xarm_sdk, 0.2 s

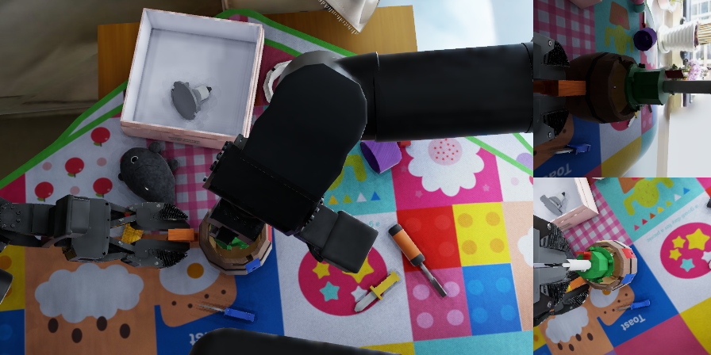R 313 44 232, 9 16 -98, -84 54 1, 4. L 316 126 67, -7 -88 -47, -100 8 0, 16. Camera 144 16 1115, 23 -2 -97, -9 -100 0
right.set_servo_cartesian([312.6, 43.8, 232.1, 179.2, 10.3, -123.0])
right.set_gripper_position(42)
left.set_servo_cartesian([315.6, 125.9, 66.6, 179.6, -61.7, -94.2])
left.set_gripper_position(166)

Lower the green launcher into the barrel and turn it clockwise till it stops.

right.set_servo_cartesian([310.4, 46.9, 231.2, 179.7, 9.5, -123.9])
right.set_gripper_position(0)
left.set_gripper_position(0)
